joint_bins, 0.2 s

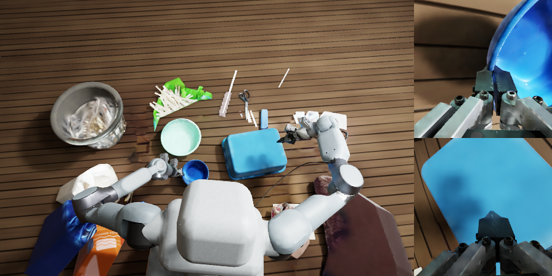R joints 3 38 -58 45 37 -1 -77, 513 -365 266, -3 55 -83, 94 -27 -21, 0. L joints 49 -34 29 -96 -112 30 -29, 306 181 94, 10 -38 -92, 17 -91 39, 2. Camera 16 24 1502, 36 2 -93, 8 -100 1

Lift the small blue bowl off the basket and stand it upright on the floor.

128 128 128 128 128 128 128 0 128 126 128 131 124 125 124 0
